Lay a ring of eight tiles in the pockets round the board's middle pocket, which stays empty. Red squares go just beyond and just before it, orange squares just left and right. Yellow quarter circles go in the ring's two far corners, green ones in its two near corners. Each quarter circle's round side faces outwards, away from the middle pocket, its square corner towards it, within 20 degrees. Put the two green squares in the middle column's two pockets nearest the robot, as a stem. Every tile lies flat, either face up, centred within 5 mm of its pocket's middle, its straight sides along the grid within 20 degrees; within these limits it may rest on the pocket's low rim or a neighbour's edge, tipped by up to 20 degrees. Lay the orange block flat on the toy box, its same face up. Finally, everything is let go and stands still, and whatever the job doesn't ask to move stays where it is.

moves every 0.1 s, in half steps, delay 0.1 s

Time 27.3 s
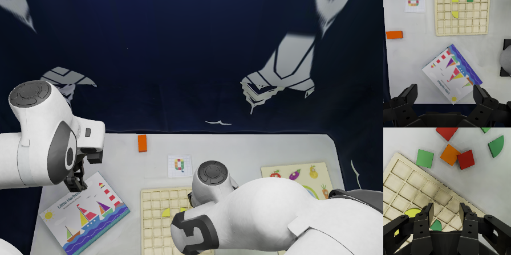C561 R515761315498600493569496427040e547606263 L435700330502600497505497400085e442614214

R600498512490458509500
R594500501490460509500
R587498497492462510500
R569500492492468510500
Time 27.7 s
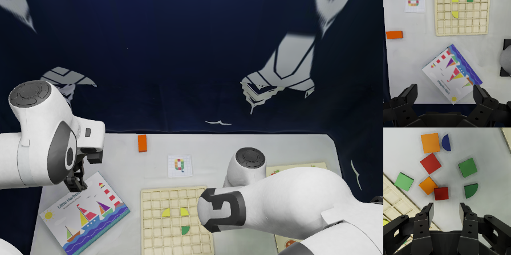C561 R534761317495599484587497451040e553606263 L435700330502600497505497400085e442614214

R557502492495476509500
R534510494496484505500
R521514495497490501500
R509510499
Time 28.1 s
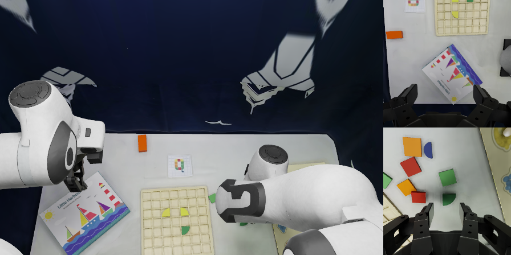C561 R544762316493598480594500466040e556606263 L435700330502600497505497400085e442614214

R504504501
hold
hold
hold
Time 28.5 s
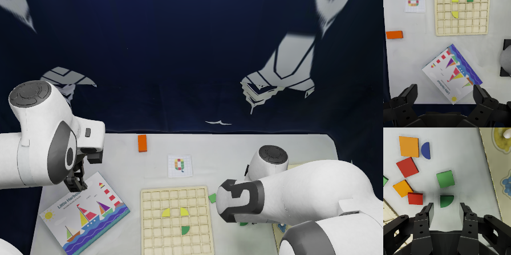C561 R545763316493598479594499467040e555606265 L435700330502600497505497400085e442614214

R501510498
R501518498502500501500
R500528500
R497530501504500501500
R497520501
